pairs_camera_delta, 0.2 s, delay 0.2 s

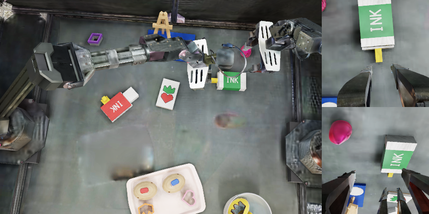R 271 -147 994, -27 24 93, 3 97 -25, 64. L 154 -99 1021, 49 26 83, -8 96 -25, 26. Camera 1015, 1 -25 -97

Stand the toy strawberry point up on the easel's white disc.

R: position x=+34 y=-58 z=+37 rotation rx=-0.1 ry=-1.6 rz=-5.4 grip=-7 | L: rotation rx=+0.0 ry=+0.1 rz=+0.0 grip=+1
